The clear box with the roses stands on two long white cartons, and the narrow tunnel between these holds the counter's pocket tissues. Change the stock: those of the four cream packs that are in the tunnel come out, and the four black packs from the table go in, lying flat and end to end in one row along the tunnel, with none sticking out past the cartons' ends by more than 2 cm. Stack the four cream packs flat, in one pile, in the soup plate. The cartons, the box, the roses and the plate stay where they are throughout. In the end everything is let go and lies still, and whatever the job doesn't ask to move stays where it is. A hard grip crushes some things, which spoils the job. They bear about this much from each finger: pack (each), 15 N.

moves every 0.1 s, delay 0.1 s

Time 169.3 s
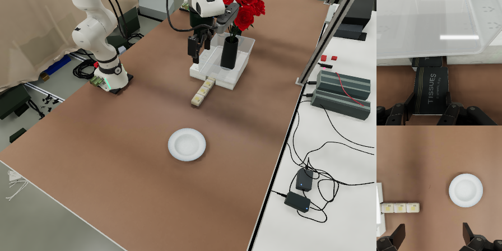C555 R509614405502600498452499413088e410551472 L568715561473582451412499548049e574589679

L501500494
L500499497
hold
L499498500
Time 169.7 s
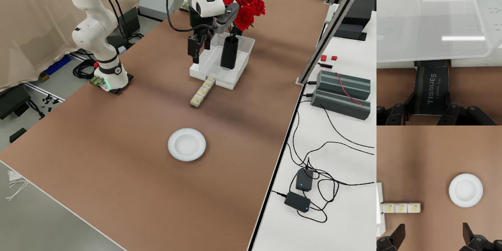C555 R509614405502600498452499413088e410551472 L569715560473582449412500547049e575590679

L499498500
L499498501
L499498501
L499499501
L499499502
L499499502
L500499502
L500499502
L500499502
L500499502
L500499502
L500499502
L500500502
L500500502
L498500500
L496500497
L495500493
L494501490
L494501489
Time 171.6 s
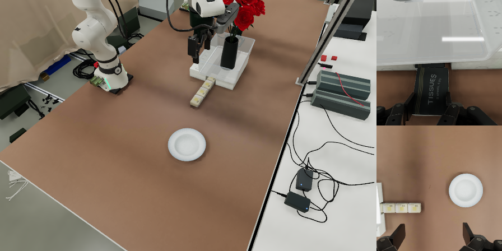C555 R509614405502600498452499413088e410551472 L568715559473582449412500547049e574590679

L495502487
L496503486
L498504486
L500505489
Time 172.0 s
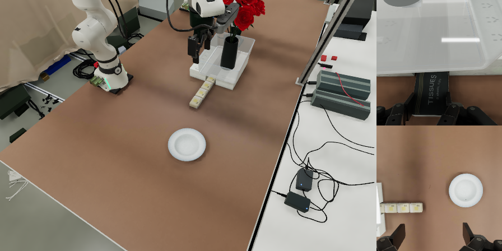C555 R509614405502600498452499413088e410551472 L566714556473581449412500547049e573590677

L499505490
L498505491
L499505492
L500506493
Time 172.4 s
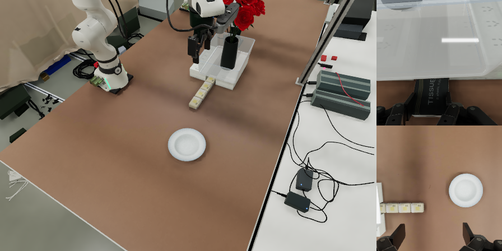C555 R509614405502600498452499413088e410551472 L565713555473581449412500547049e573590676

L501506494
L502506494
L502506494
L502506495
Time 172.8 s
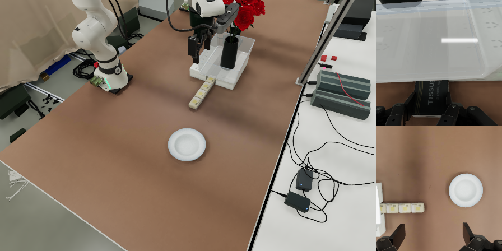C555 R509614405502600498452499413088e410551472 L565714555473582449412500547049e572590676

L502505495
L501504496
L500503497
L500502499
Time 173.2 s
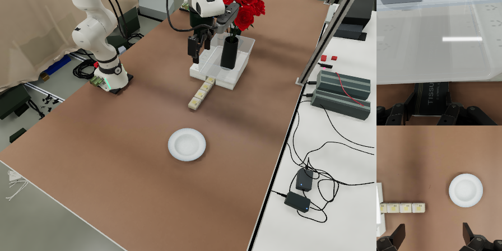C555 R509614405502600498452499413088e410551472 L565715554474582449412501547049e572591674

hold
hold
hold
hold
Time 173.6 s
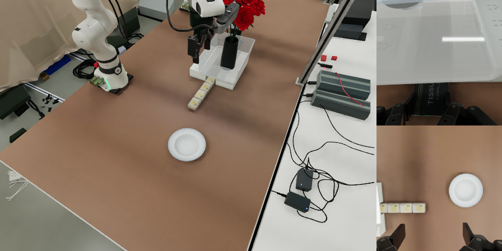C555 R509614405502600498452499413088e410551472 L566715553473582449412500547049e572592674

hold
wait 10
L499499501500500500519
L499498501500500500519
L499498501500500500517
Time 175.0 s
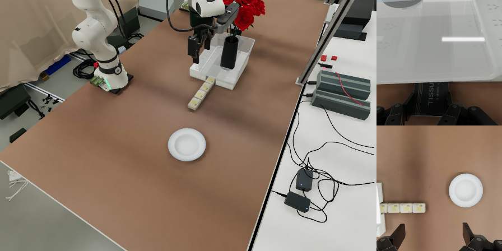C555 R509614405502600498452499413088e410551472 L566715553473582449412500547064e572592674

L499499501500500500508
hold
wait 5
L504500509498500501500
L507501515497500502500
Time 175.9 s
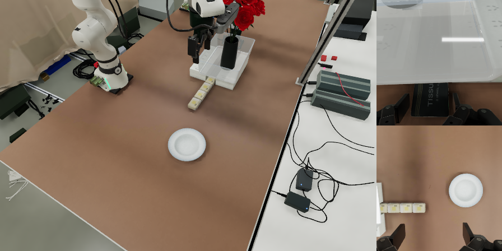C555 R509614405502600498452499413088e410551472 L565715554473582449412500547068e573591675

L509501515497500501500
L510504515496500501500
L508505511496500501500
L505505507495500501500
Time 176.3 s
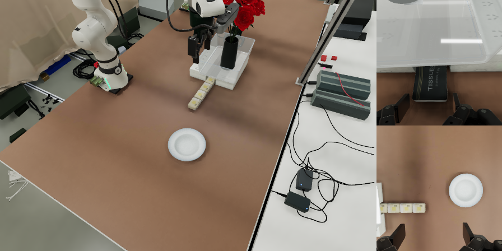C555 R509614405502600498452499413088e410551472 L568715560471580448412498548068e576591680

L505505505495499501500
L505504503495499500500
L506504502496499500500
L506504501496499500500
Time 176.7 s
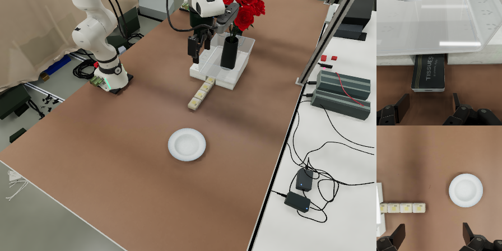C555 R509614405502600498452499413088e410551472 L569715563469579447412498548068e580593685

L506504500496499499500
L505503498496499499500
L504503496497499499500
L503503494497499499500
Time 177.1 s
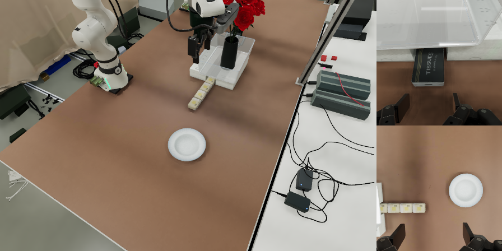C555 R509614405502600498452499413088e410551472 L570715565468578446412497548068e582594687

L503503493497499498500
L502503493497499498500
L503503493497498498500
L502503495
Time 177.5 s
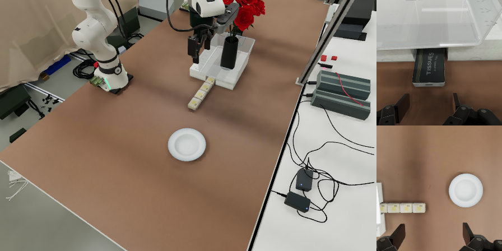C555 R509614405502600498452499413088e410551472 L570716564469577444412499547068e582595687

L502502497
L502501498
hold
hold
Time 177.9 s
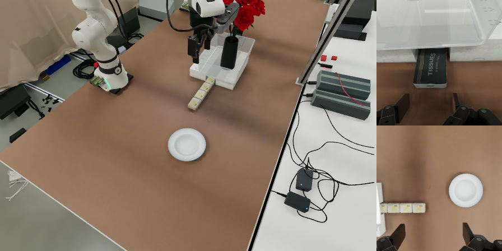C555 R509614405502600498452499413088e410551472 L570716564470576443412500547068e583596687

hold
hold
hold
L500500500501500500460
L500500500501500500460
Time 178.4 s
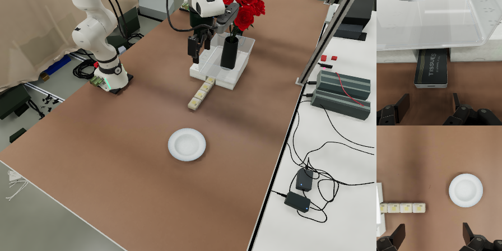C555 R509614405502600498452499413088e410551472 L570716563470576443412500547066e583596687

L500500500501500500462
L500500500501500500472
L500500500501500500481
L500500500501500500490
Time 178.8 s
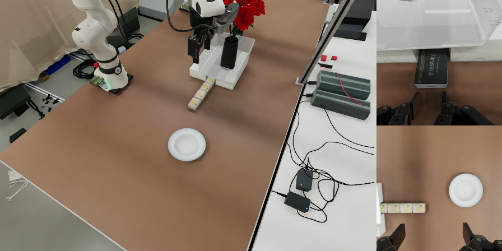C555 R509614405502600498452499413088e410551472 L570716563470576443412500547028e583596687

hold
hold
hold
hold
hold
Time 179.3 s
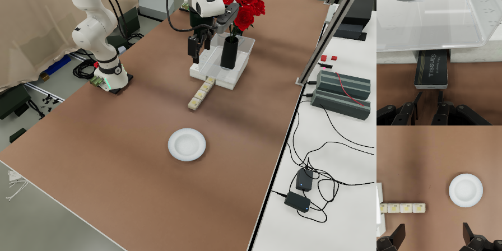C555 R509614405502600498452499413088e410551472 L570716563470576443412500547027e583596687

L501501502
L501500502
L497500495
L493500488
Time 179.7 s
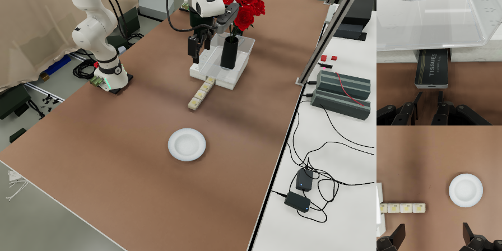C555 R509614405502600498452499413088e410551472 L571716563470577443412500547027e582596686

L490500482
L488500479
L491501485
L493501486
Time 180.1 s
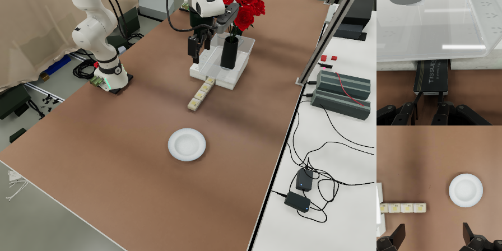C555 R509614405502600498452499413088e410551472 L567716558470577444412500547027e580596682

L494502487
L495502488
L495502491
L495502491
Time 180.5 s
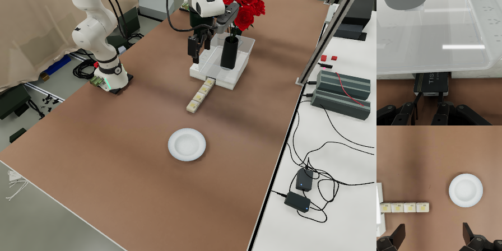C555 R509614405502600498452499413088e410551472 L566715554471577444412501547027e579596679

L495503492
L495503491
L494504490
L494504491
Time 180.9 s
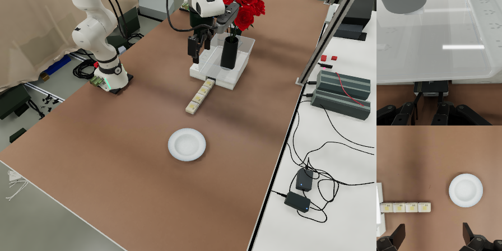C555 R509614405502600498452499413088e410551472 L565715553471577444412501547027e578596678

L496504493
L497504496
L498505498
L499505499
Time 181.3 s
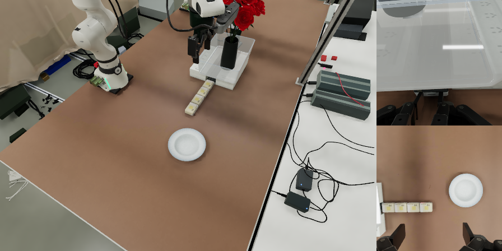C555 R509614405502600498452499413088e410551472 L564715551471577444412501547027e577597677

L499505499
L499505499
L499504498
L499503498
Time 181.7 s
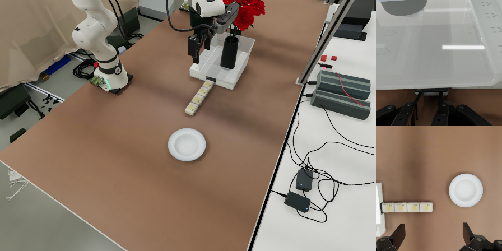C555 R509614405502600498452499413088e410551472 L564716551470577444411500547027e577597676

L499502498
L499501498
hold
hold
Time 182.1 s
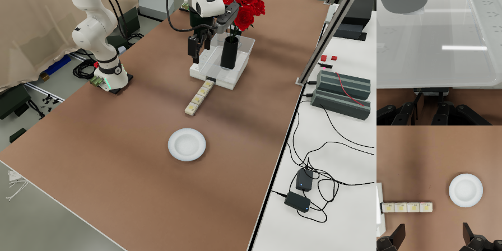C555 R509614405502600498452499413088e410551472 L564716551470577444411499546027e578598676

hold
hold
hold
hold
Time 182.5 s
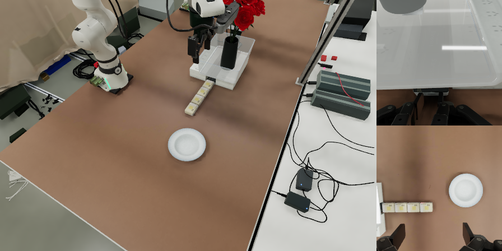C555 R509614405502600498452499413088e410551472 L564716551470577444412500547027e578598676

L506495512
L512491523
L518484535
L520479544
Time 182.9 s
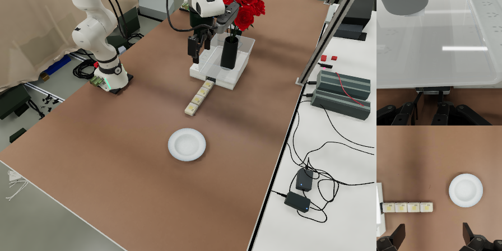C555 R509614405502600498452499413088e410551472 L567714553470576442411500546027e580597681

L519477548
L511481542
L511474548503502499500
L513467554503502499500
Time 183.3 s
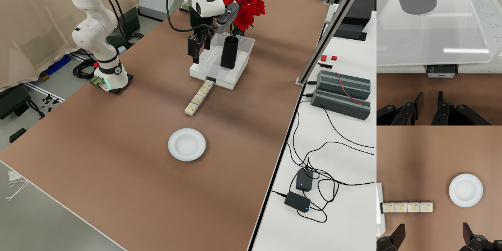C555 R509614405502600498452499413088e410551472 L573709561470575441411500546027e582593689

L510473547503502498500
L506482539504501498500
L499493529504501498500
L494499519504501498500
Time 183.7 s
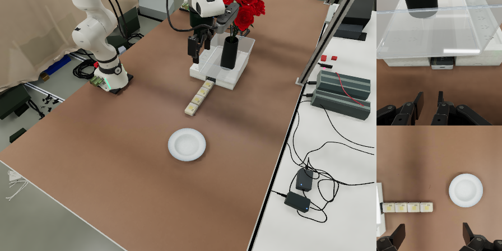C555 R509614405502600498452499413088e410551472 L577702569469575441411500546027e583588697

L493500515503501499500
L496500513503501499500
L498499512503500499500
L501498509
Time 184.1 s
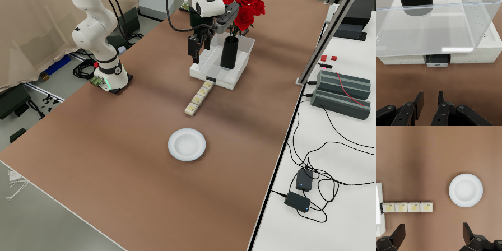C555 R509614405502600498452499413088e410551472 L575703571469576443412500547027e581586698

L502498507
L501499504
hold
hold
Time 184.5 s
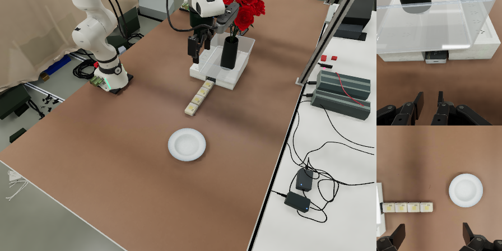C555 R509614405502600498452499413088e410551472 L575702573470577444412500547027e580584699

L500501498
L500501497
L500501497
L500501497
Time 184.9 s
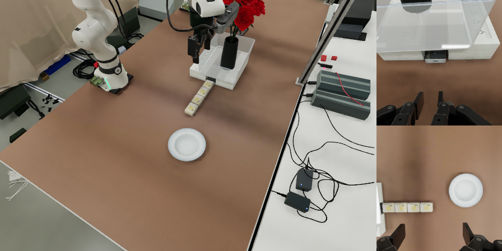C555 R509614405502600498452499413088e410551472 L575702573470577444412499547027e580584699

L500501497
L500501497
L500501497
L500501497
L500501497
L500501497
L501501497
L501501498
L502501498
L502501499
hold
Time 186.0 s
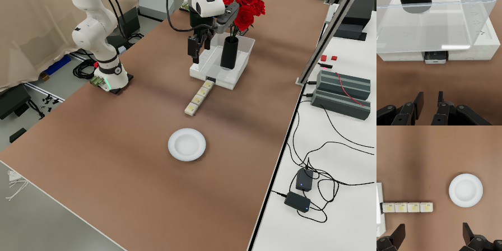C555 R509614405502600498452499413088e410551472 L575702572469577443411499547027e580584698

hold
hold
hold
hold
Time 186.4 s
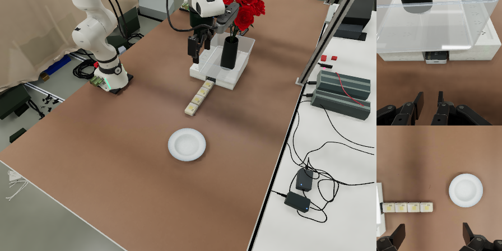C555 R509614405502600498452499413088e410551472 L575702572469577443412499547027e581584698

R498513502501497500491
R495527504502494499491
R493541507504487498493
R492549509505481496500
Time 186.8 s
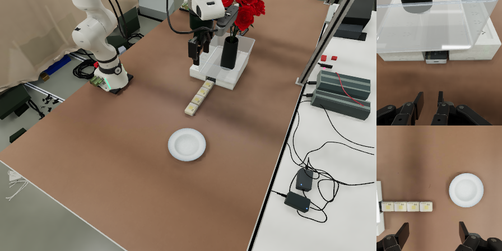C555 R509621406502600500458500409079e410551472 L575702572470577443412499547027e581584698

R492537508505484496500
R490535509505482495500
R489535510506480494500
R491526509504484494500
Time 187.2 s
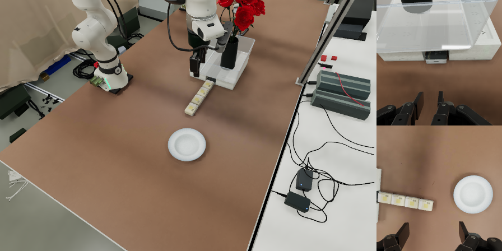C555 R507632407503600505473505404079e409551472 L575702572470577443412499547027e581584698

R490531509505482494500
R490534510505480493500
R491526509504484493500
R490531509504483493500
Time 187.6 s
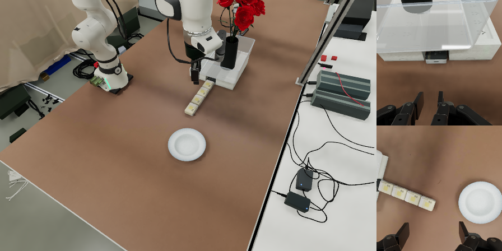C555 R505642409505599510490511401079e409551471 L575702572470577443412499547027e581584698

R490535510504480492500
R492527509504484493500
R491531509504483492500
R492535508504480491500
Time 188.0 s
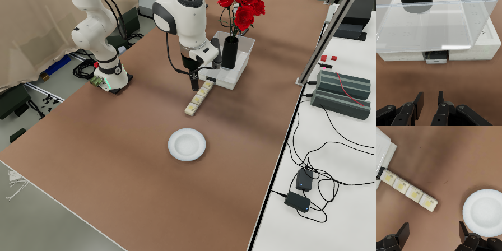C555 R503652411508598516511515402079e409551471 L575702572470577443412499547027e581584698

R494528506503484492500
R493534506503483492500
R493538506503481491500
R495530505503485492500
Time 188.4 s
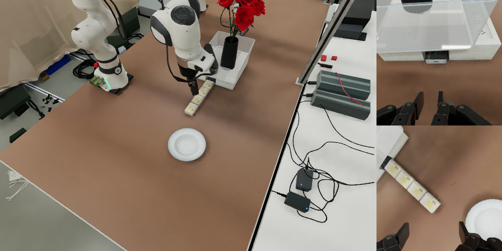C555 R501662413511597522529518406079e410551470 L575702572470577443412499547027e581584698

R494535505503484492500
R494538505503481491500
R496529504502485492500
R495534505502484491500
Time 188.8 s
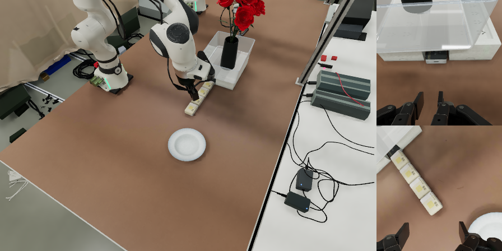C555 R499671415513595527544519412079e412552468 L575702572470577443412499547027e581584698

R495538506502482489500
R497530505502485491500
R496534506502484490500
R497537508502482489500
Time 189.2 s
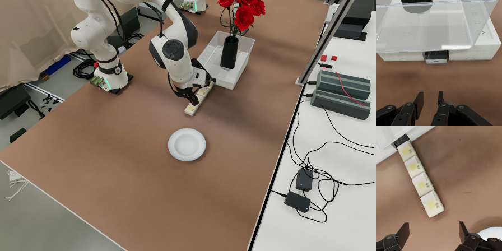C555 R497681417516593533561517422079e416554466 L575702572470577443412499547027e581584698

R499529507501486491500
R499534509501484490500
R501537511501482488500
R501529509501486490500
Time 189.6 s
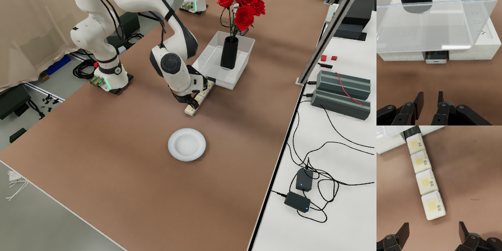C555 R497691420518591538574513434079e420557463 L575702572470577443412499547027e581584698

R501531510500487490500
R503528510500487490500
R504525510500488490500
R504522510500489491500
